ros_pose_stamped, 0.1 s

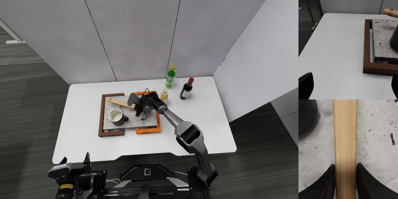R 400 58 126, 14 43 -89, 95 -32 -1, 24. L 107 335 238, 84 15 -53, 16 -99 -4, 99. Camera 66 -22 928, 44 -1 -90, -4 -100 -1
right_pose: {position: {x: 0.3995, y: 0.0575, z: 0.1263}, orientation: {x: -0.791, y: -0.566, z: -0.187, w: 0.140}}
right_gripper: {position: 0.0243}
left_pose: {position: {x: 0.1065, y: 0.3346, z: 0.2381}, orientation: {x: -0.871, y: -0.060, z: -0.484, w: 0.054}}
left_gripper: {position: 0.0994}

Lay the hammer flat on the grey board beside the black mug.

right_pose: {position: {x: 0.4011, y: 0.0572, z: 0.1214}, orientation: {x: -0.792, y: -0.568, z: -0.181, w: 0.135}}
right_gripper: {position: 0.0131}
